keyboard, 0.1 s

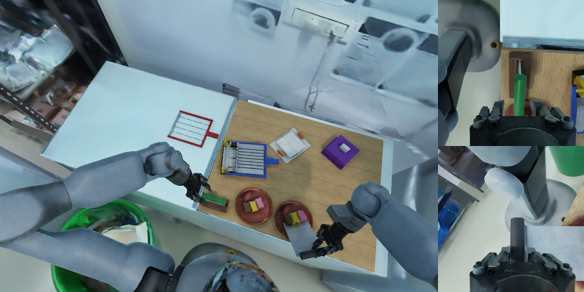R 339 929 9, -31 83 -47, -17 43 88, 24. L -42 917 208, 43 89 -16, 29 3 96, 45. Camera 1068, 0 91 42, 100 0 0

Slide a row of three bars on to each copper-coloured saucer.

R> d1 r1 s3 x24 L> a5 r9 w1
